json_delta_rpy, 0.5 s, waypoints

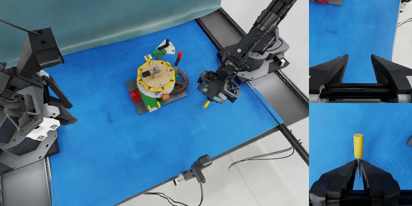R -111 -217 39, -7 12 -99, 87 50 0, 4. L -115 239 292, -8 -43 -90, -98 -12 15, 37. Camera -331 135 646, 42 -20 -89, -39 -92 2

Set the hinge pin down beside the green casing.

{"right": {"position": {"x": 0.1, "y": -3.0, "z": -5.8}, "rotation": {"roll": -0.9, "pitch": -0.7, "yaw": 0.5}, "grip": 0.00}, "left": {"position": {"x": -15.7, "y": 16.8, "z": 6.7}, "rotation": {"roll": -2.4, "pitch": 9.7, "yaw": -1.8}, "grip": 0.59}}
